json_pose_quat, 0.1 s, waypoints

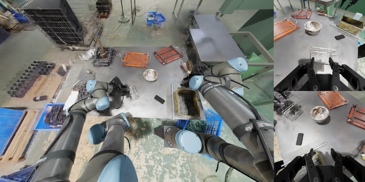R 429 -343 167, 22 39 -89, 87 -50 -1, 66. L 360 140 117, 30 -59 -75, -84 -54 9, 58. Camera 66 6 753, 41 6 -91, 6 -100 -4
{"right": {"position": [0.429, -0.343, 0.167], "rotation": [0.119, -0.843, -0.486, -0.198], "gripper": 0.066}, "left": {"position": [0.360, 0.140, 0.117], "rotation": [0.205, 0.827, -0.436, 0.290], "gripper": 0.058}}

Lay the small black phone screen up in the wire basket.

{"right": {"rotation": [0.118, -0.843, -0.486, -0.198]}, "left": {"position": [0.358, 0.146, 0.139], "gripper": 0.057}}
